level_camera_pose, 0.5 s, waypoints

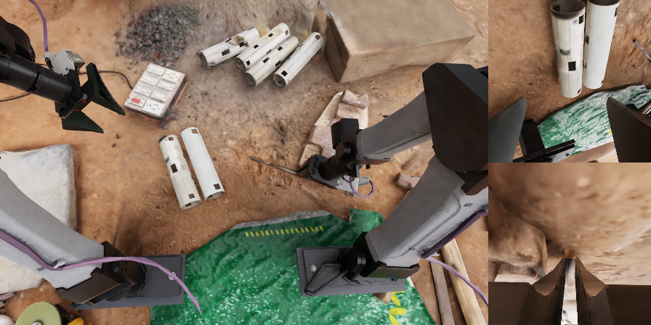R 186 641 213, -20 98 6, -35 -2 -94, 9. L -327 452 290, 42 89 17, 82 -45 35, 78. Camera 661, 1 93 36, 100 -1 0
R546660303480598506465498406009 L418613322542589517582455535078

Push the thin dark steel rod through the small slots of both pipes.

R545643306480598506468499405000 L418613322542589517582455535079
